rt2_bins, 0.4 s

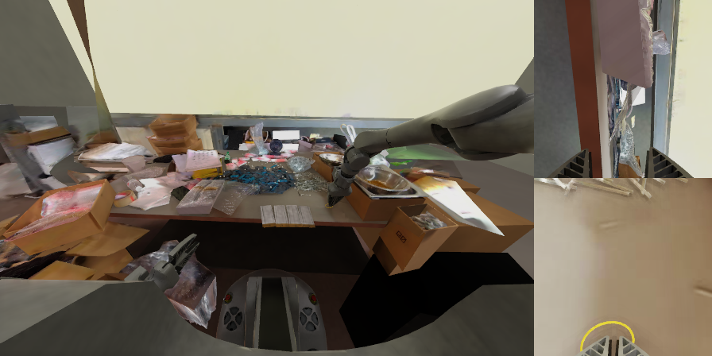R 406 -330 24, 29 -3 -96, -6 -100 1, 3. L 159 323 30, 94 -33 0, 0 0 100, 38. Base. Camera -236 23 564, 86 0 -51, 0 -100 0

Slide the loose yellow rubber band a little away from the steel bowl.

0 128 128 122 128 129 128 246 128 128 128 128 128 128 171 128 128 128
